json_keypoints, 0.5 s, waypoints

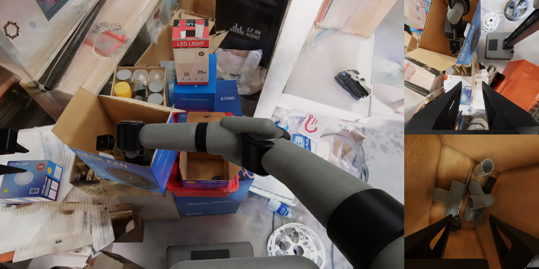R 398 226 299, 21 14 -97, 98 0 21, 74. L 275 419 526, 18 -41 -89, -98 -6 -17, 40. Camera 44 49 1023, 48 -3 -87, -5 -100 0
{"right": {"points": [372.3, 208.3, 415.5, 351.7, 225.4, 289.4, 443.6, 225.7, 309.5]}, "left": {"points": [253.2, 468.2, 633.6, 245.5, 417.4, 521.1, 304.2, 421.1, 531.3]}}

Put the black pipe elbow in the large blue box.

{"right": {"points": [375.9, 199.6, 522.9, 359.4, 218.7, 396.5, 450.6, 217.8, 419.5]}, "left": {"points": [253.1, 468.2, 633.7, 245.4, 417.6, 521.1, 304.5, 421.2, 531.5]}}
